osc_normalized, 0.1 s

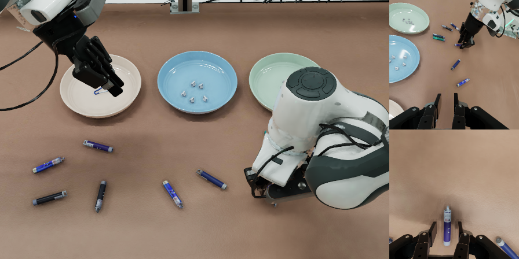R 397 -179 17, -1 1 -100, -20 98 1, 40. L 520 137 213, -27 -58 -77, -94 0 34, 25. Camera -8 -2 854, 55 -1 -83, -1 -100 1

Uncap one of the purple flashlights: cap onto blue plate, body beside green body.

[0.000, -0.002, 0.001, 0.000, 0.000, 0.000, 0.11, 0.000, 0.000, 0.000, 0.000, 0.000, 0.000, 0.43]
